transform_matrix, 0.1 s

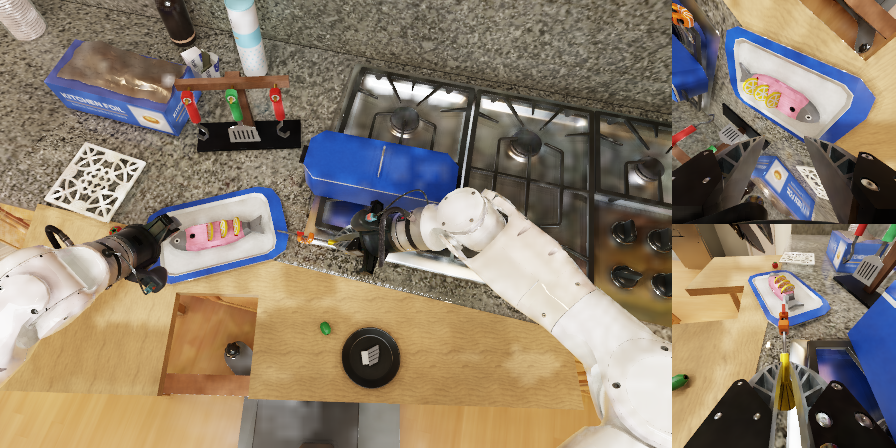R 472 -49 59, 10 74 -67, 99 -13 0, 11. L 462 285 111, 60 -11 -79, -49 73 -47, 50. Camera 174 -56 849, 40 2 -92, 5 -100 0
right matrix: 0.081 0.992 0.096 0.472 0.662 -0.125 0.739 -0.049 0.745 0.004 -0.667 0.059; gripper: 0.011
left matrix: -0.632 -0.488 0.602 0.462 -0.672 0.732 -0.111 0.285 -0.386 -0.475 -0.791 0.111; gripper: 0.050

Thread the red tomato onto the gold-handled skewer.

right gripper: 0.000
left matrix: -0.649 -0.507 0.567 0.467 -0.637 0.770 -0.042 0.318 -0.415 -0.388 -0.823 0.110
